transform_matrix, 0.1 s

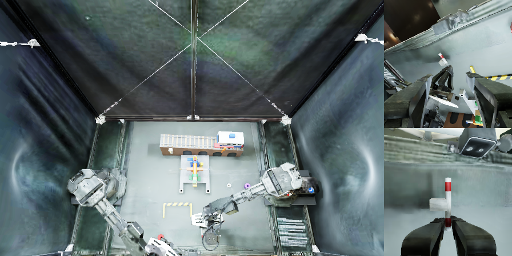R -196 -46 50, -30 20 -93, -4 97 23, 6. L -287 67 197, 0 -43 -90, 44 81 -39, 44. Camera -228 7 1228, 44 0 -90, 0 -100 0
right matrix: -0.952 -0.041 -0.305 -0.196 -0.107 0.973 0.204 -0.046 0.288 0.226 -0.930 0.050; gripper: 0.006
left matrix: -0.900 0.437 -0.003 -0.287 0.394 0.810 -0.435 0.067 -0.187 -0.392 -0.901 0.197; gripper: 0.044

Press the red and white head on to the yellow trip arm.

right matrix: -0.950 0.105 -0.294 -0.168 -0.021 0.918 0.396 -0.052 0.312 0.383 -0.870 0.062; gripper: 0.000
left matrix: -0.906 0.423 0.004 -0.278 0.377 0.811 -0.448 0.058 -0.193 -0.404 -0.894 0.193
